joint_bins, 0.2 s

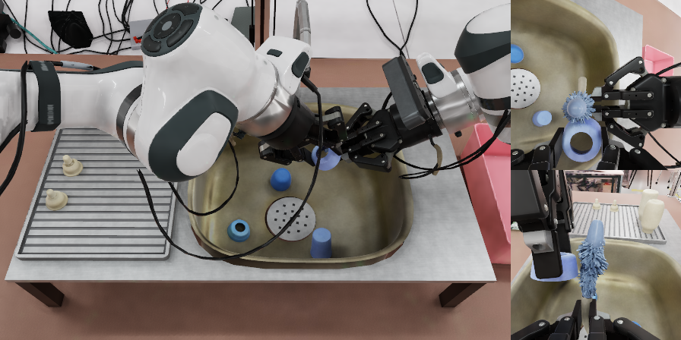R joints 34 0 -7 -131 73 126 -121, 437 -123 280, -8 82 -57, 99 12 5, 12. L joints -39 13 -18 -110 -13 155 -51, 404 -96 326, 19 -55 -81, 5 -82 57, 44. Camera -1 7 873, 56 1 -83, 2 -100 0

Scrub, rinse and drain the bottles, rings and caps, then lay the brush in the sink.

127 129 127 126 129 128 124 0 128 128 128 128 128 128 128 11
